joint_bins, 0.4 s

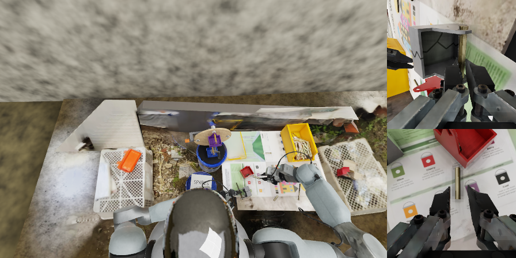R joints -74 19 20 92 16 -6 -56, 343 -372 47, 17 47 -86, 94 -33 0, 18. L joints 40 -70 46 -97 68 -2 27, 259 -244 28, 21 -79 -57, -14 55 -82, 8. Camera 59 8 1267, 44 1 -90, -1 -100 -2

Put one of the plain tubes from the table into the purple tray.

139 138 119 118 118 131 128 53 128 128 128 128 128 128 128 0
